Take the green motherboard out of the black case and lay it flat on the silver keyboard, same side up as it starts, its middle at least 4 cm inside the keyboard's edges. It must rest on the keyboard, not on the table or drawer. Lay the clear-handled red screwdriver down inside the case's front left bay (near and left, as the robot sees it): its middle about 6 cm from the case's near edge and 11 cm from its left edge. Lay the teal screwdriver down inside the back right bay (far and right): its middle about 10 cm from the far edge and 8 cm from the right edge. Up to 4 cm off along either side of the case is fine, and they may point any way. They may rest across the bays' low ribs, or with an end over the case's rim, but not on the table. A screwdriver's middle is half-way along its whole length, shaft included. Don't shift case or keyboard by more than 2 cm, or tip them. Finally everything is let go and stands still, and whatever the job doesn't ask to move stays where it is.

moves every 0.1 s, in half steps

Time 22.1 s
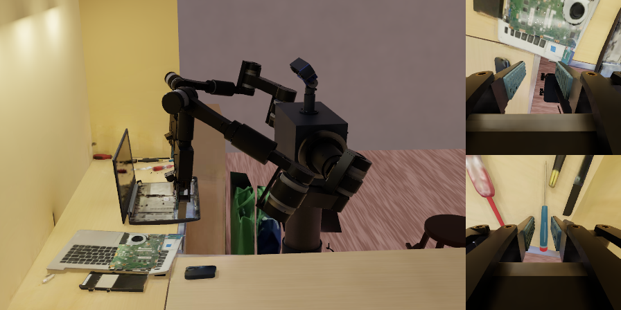C520 R437707798489598517463480591026 L459676598491600499479499598047 E500536

R500502502500502500474
R500500500500502500485
R500500500500500500488
R500502500500500500488
R500502500500500500488
R500494500
R500488498
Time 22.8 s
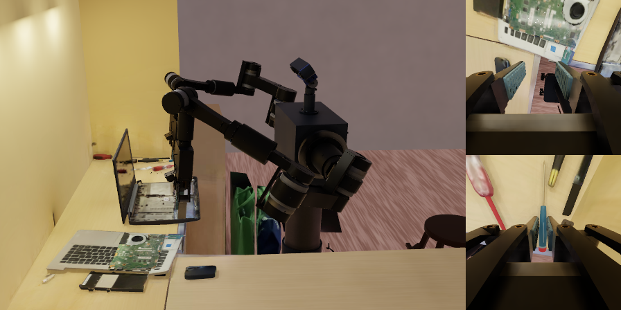C520 R437707798489598517463480591012 L459676598491600499479499598047 E500536

R500482496
R499476494
R499474494
R501472494
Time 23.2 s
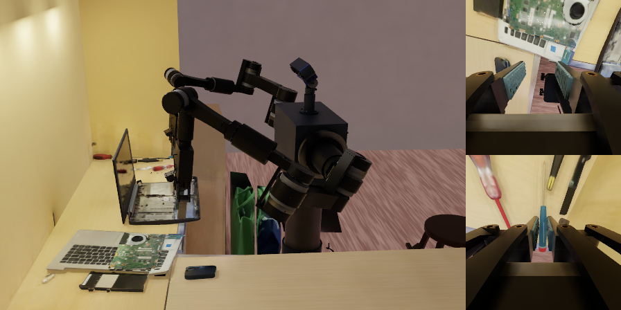C520 R437702797489598517463480591012 L459676598491600499479499598047 E500536

R499472494
R499474494
R501474494
R501480494
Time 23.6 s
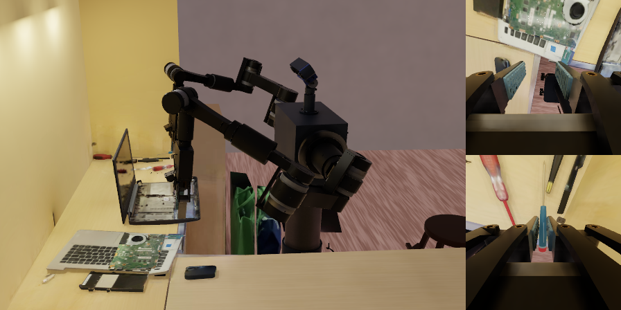C520 R437696796489598517464480591012 L459676598491600499479499598047 E500536

R499490496
R498498500
hold
hold
R499500494
